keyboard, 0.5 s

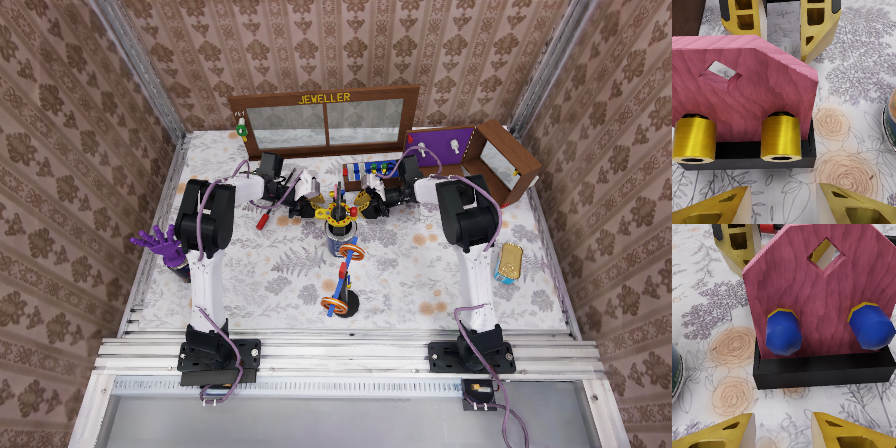R 28 912 592, -92 38 -2, 1 6 100, 23. L -81 902 592, 87 50 1, 1 -1 -100, 27. Camera 947, -3 86 50, 100 4 0

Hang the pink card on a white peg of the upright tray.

R> r1 x1 L> r1 x1
